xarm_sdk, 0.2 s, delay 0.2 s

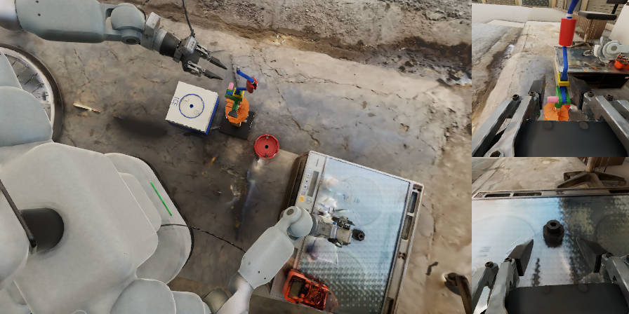R 578 -532 224, 55 -66 -52, -77 -64 1, 68. L 476 188 478, 53 -80 -29, -82 -57 7, 36. Camera 319 -126 1253, 6 9 -99, 83 -56 0
right.set_servo_cartesian([577.8, -532.0, 224.5, 179.3, -58.6, -49.4])
right.set_gripper_position(573)
left.set_servo_cartesian([476.3, 187.6, 478.0, 166.1, -72.5, -41.8])
left.set_gripper_position(301)

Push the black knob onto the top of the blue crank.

right.set_servo_cartesian([587.0, -541.1, 217.0, 180.6, -58.8, -50.5])
right.set_gripper_position(519)
left.set_servo_cartesian([476.3, 187.7, 477.8, 166.2, -72.5, -41.9])
